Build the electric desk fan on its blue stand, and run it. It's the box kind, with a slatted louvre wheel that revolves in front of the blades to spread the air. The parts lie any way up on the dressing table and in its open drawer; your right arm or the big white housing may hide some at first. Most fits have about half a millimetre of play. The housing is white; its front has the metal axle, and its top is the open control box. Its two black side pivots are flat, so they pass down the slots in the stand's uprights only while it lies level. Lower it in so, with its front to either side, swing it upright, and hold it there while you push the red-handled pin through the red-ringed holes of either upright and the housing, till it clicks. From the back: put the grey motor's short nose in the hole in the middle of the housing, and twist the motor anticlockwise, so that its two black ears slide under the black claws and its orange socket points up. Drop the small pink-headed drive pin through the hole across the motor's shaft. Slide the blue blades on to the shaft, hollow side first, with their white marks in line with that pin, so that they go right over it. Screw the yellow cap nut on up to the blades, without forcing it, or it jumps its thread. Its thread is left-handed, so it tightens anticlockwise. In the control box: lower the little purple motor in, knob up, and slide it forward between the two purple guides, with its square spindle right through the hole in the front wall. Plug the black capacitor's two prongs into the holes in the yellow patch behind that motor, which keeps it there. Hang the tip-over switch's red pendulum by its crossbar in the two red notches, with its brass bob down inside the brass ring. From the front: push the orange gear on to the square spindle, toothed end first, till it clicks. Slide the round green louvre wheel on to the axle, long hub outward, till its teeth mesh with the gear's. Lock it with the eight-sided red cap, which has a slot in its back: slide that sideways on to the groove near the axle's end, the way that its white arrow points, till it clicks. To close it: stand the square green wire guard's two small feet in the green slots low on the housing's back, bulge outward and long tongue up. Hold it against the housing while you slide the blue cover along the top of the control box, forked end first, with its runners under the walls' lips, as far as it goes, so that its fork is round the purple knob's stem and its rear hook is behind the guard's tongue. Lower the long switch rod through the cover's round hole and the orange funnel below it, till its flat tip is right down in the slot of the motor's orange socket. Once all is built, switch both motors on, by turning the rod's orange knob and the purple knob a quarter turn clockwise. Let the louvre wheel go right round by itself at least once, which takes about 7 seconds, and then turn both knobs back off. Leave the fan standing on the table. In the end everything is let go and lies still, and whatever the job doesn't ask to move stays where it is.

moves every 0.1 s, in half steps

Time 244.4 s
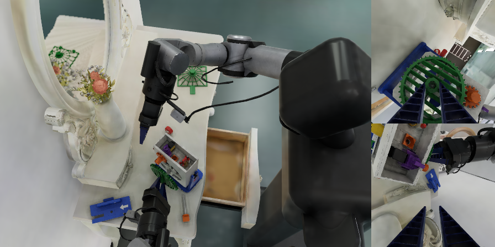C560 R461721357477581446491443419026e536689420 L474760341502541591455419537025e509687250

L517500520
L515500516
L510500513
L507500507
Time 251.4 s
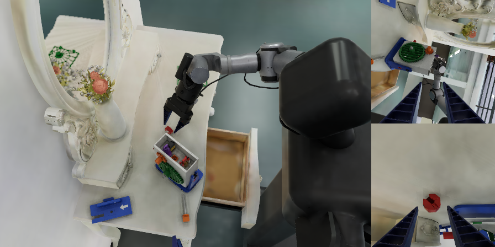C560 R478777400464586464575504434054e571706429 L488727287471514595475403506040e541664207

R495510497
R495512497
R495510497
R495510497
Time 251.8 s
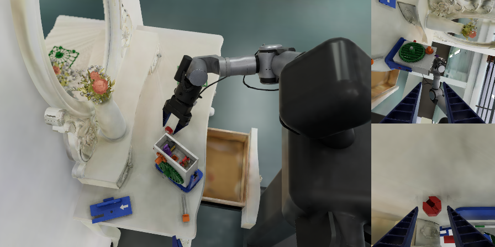C560 R477779399464586464575504434054e569707427 L488727287471514595475403506040e541664207

R495512497
R498508500
hold
hold
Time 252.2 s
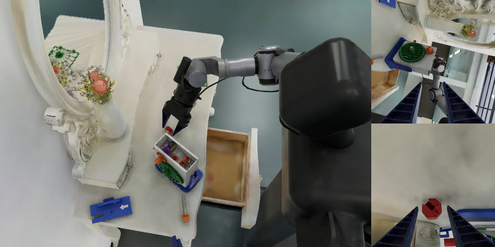C560 R477781399464586464575504434054e569708427 L488727287471514595475403506040e541664207

hold
hold
R500500502500500502460
R500500500500500502460
R502500500500500500461
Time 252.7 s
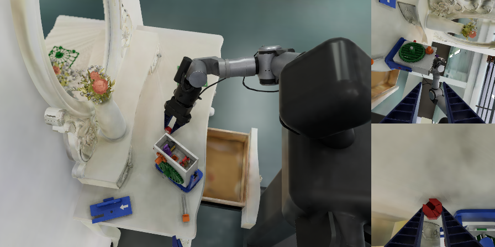C560 R477781399464586464575505435031e569708427 L488727287471514595475403506040e541664207

R500500500500500500470
R500500500500500500470
R502500500500500500470
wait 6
R500480500 L496502513503502491500
R502460498 L490504524503504483500
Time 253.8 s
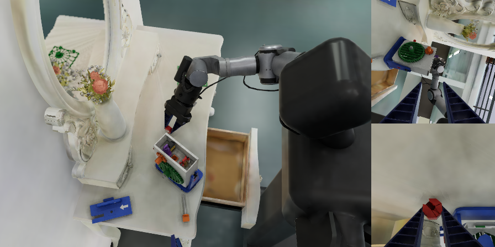C560 R477778399464586464575504434031e570707428 L487727288472514595470405505040e540665208

R506446489 L489504530503506481500
R515442481 L487504530505508479500
R521440476 L489506532505508481500
R522442474 L489504530504506485500
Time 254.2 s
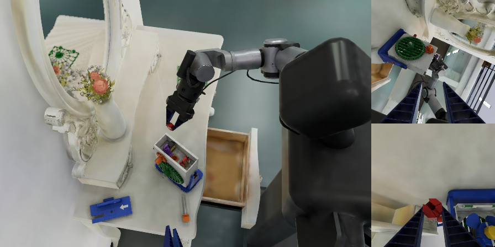C560 R480766395463586464575504434031e573704432 L484727295479514597457410504040e535668210

R524444472 L492504528502506488500
R524442474 L492506526502506488500
R524442474e511496506 L496506523501502494500
R524444472e509498503 L497504521
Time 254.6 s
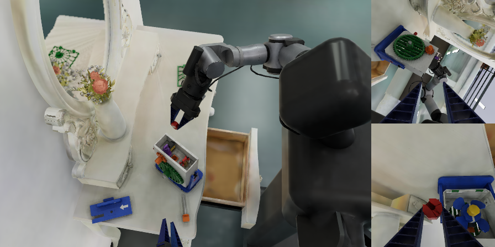C560 R485754390464586464575504434031e576701434 L482728299481515597451413504040e532670213

R524444470 L501502520
R524442472 L501500520
R526442472499498496490 L503500516
R526444472499496494490 L502500512
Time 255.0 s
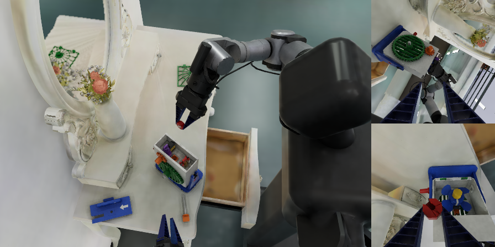C560 R491742384466587464575502434031e576698436 L482729302481515597451413504040e531671213

R522442470498496490490 L502500510
R521442468497494484490 L501500508
R519444465497494484490 L503500506
R518450463497496484490e449482496 L503500504
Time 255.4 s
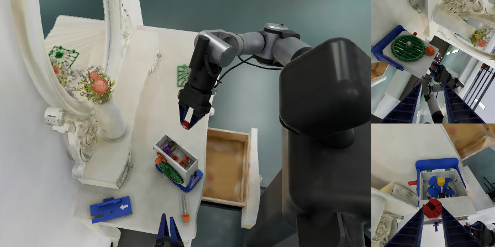C560 R496731377477589461577492436031e567693437 L482729303481515597451413504040e531671213

R519454456496494485490 L503498504
R518456449496494485490 L503498504
R516466445497494482490 L503500504
R513470441497494482490e442462491 L503500504
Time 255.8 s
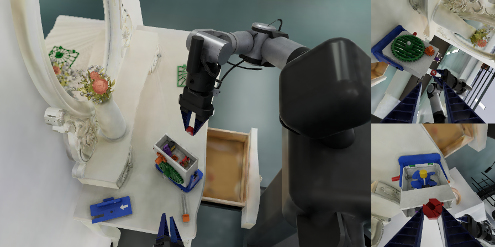C560 R500723366490590457577480440031e555690434 L482729303481515597451413504040e531671213

R510478438497494482490e445460488
R509484440497494484490
R508490434495494483490
R506494434497496482490
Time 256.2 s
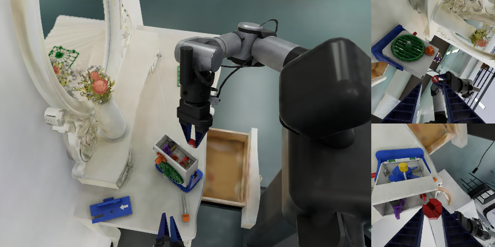C560 R501720352503589455576468443031e544685429 L482729303482515597451413504040e531671213

R503498433497496482490e448478466
R501500433497494482490e450474465
R496506436497496484490
R494506434498496486490
